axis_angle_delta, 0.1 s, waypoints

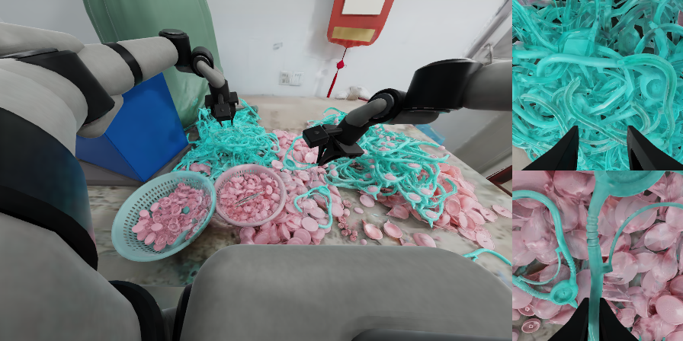R 386 -130 160, 8 26 -96, 95 27 16, 7. L 568 164 178, 10 -5 -99, -19 98 -6, 33. Base. Camera 63 59 453, 70 -1 -72, 0 -100 1

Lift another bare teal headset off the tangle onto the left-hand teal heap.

right position: 7.0 6.1 0.8; rotation: 0.54 -0.78 -0.33 2.7; gripper: 0.0
left position: -7.0 2.9 2.3; rotation: 0.39 0.91 -0.11 3.1; gripper: 3.4
